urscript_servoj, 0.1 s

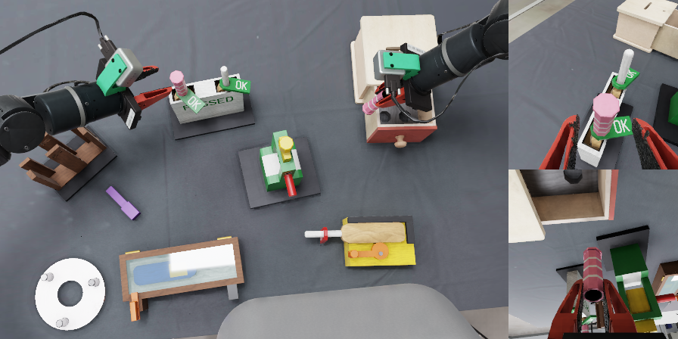R joints 37 134 -81 17 -64 -33, 476 -200 187, 0 52 -86, -99 13 8, 20. L joints -31 127 -77 -17 25 29, 533 188 225, 40 -77 -50, -88 -47 1, 38. Camera 211 64 921, 22 -3 -98, -12 -99 0
servoj([0.6530, 2.3436, -1.4224, 0.2903, -1.1201, -0.5700]) # right
rq_move(204) # right
servoj([-0.5414, 2.2161, -1.3494, -0.2994, 0.4449, 0.5113]) # left
rq_move(156) # left

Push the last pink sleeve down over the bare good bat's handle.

servoj([0.6571, 2.4431, -1.4430, 0.4927, -0.9261, -0.5749]) # right
rq_move(255) # right
